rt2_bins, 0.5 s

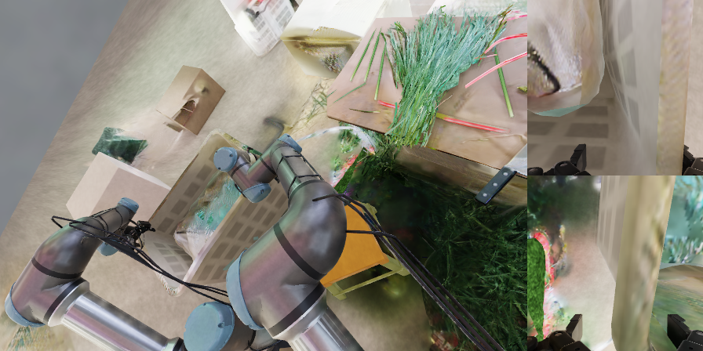R 544 453 325, 34 20 -92, 35 88 32, 87. L 172 1053 340, 6 12 -99, -90 45 0, 88. Camera 158 -208 1134, 31 61 -73, 24 -79 -56

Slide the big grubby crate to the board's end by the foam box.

0 144 119 128 127 129 129 1 140 118 129 128 128 128 0
